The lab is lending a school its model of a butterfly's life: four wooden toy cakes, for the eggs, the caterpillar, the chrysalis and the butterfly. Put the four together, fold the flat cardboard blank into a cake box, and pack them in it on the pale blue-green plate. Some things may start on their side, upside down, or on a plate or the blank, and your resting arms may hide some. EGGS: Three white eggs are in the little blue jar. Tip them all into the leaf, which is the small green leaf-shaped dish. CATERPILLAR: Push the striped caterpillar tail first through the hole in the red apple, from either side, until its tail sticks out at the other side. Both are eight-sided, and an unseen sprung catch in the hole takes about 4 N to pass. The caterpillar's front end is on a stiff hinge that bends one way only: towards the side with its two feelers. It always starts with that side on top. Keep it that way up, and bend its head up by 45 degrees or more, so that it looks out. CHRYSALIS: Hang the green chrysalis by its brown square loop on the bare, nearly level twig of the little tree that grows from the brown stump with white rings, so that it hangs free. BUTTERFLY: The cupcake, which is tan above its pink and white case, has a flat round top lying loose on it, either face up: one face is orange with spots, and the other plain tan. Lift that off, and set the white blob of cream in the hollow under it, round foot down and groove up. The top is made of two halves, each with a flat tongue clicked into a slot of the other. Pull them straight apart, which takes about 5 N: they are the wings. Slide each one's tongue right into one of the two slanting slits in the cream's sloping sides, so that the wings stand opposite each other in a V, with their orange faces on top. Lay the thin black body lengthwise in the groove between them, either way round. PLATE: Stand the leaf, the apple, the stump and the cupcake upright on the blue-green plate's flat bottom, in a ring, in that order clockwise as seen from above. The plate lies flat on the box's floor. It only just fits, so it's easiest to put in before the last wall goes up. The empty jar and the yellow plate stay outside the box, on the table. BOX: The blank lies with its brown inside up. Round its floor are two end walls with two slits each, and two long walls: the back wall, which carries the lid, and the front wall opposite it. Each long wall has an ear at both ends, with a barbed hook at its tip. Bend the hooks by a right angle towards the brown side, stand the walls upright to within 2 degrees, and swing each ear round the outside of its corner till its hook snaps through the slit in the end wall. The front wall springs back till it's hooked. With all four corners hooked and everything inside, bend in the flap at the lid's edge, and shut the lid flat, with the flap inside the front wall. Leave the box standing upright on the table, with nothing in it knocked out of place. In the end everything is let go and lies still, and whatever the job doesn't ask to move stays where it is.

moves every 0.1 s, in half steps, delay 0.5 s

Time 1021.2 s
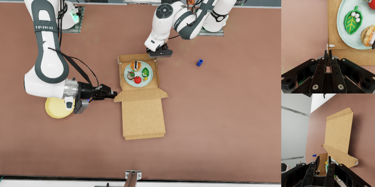C571 R467689312585552504449585486030e404596415 L523714385500600501400500494006e598572436

R505596478506496494500
R504584483506496494500
R507574488507496496500
R506566494505496497500
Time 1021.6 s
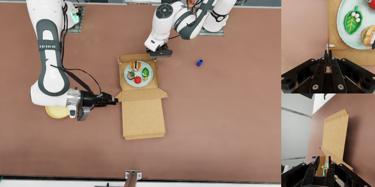C571 R467699307588547504454587485030e404606407 L523714385500600501400500494006e598572436

R505562497506496498500
R504560500506498498500
R504558500506498498500
R504560502506498498500
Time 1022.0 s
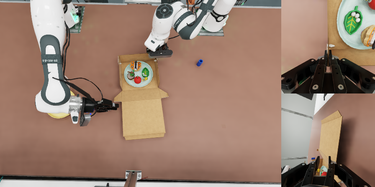C571 R467706303590544504458589484030e403613402 L523714385500600501400500494006e598572436

R502560503506498498500
R502554506506498498500
R501550509507498500500
R502544511506496501500
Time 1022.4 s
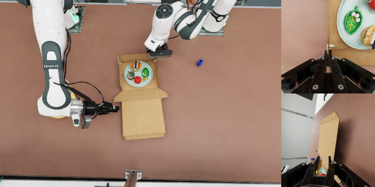C571 R467709301591542505459590484030e402618400 L523714385500600501400500494006e598572436

R503542512506498501500
R503540512507498503500
R503542515507498503500
R501538513507498503500
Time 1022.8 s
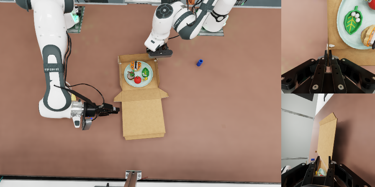C571 R467711300591540505461591484030e401620399 L523714385500600500400500494006e598572436

R501528509
R501514502
hold
R500492496
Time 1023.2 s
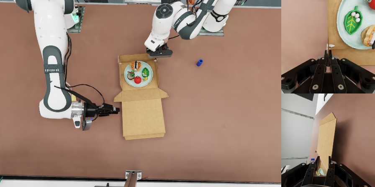C571 R468712301591540505461591484030e401622398 L523714385500600500400500494006e598572436

R499490498
R498494501
R498496504
R498498504
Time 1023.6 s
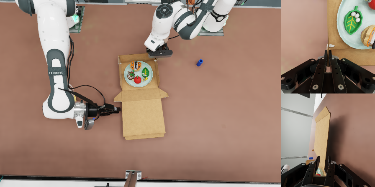C571 R468717302591541507460590485030e402624398 L523714385500600500400500494006e598572436

R498498504
R498498504
R498498504
R498498504
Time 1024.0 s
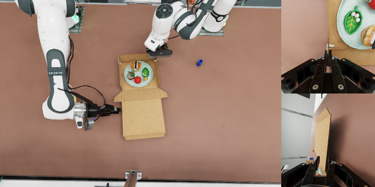C571 R468716301591541507460591486030e401624398 L523714385500600500400500494006e598572436

R498498504
R498498504
R498498504
R498498504
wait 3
R502502503
R504504502
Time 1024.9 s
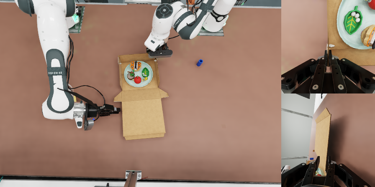C571 R468716301591541507460591486030e401624398 L523714385500600500400500494006e598572436

R516510502503500501500
R526518500506502501500
R537526498507502500500
R543534494508504502500
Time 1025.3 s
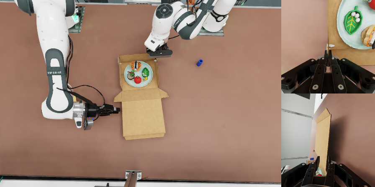C571 R468716302591541507460591487030e401624398 L523714385500600500400500494006e598572436

R546540487508506502500
R549542480508506502500
R538534478506506501500
R527526475
R517520475
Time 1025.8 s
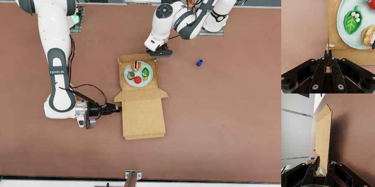C571 R471716304591540508461591489030e403624398 L523714385500600500400500494006e598572436

R510514475
R514496477496504498500
R519480481493502497500
R517468494483496496500
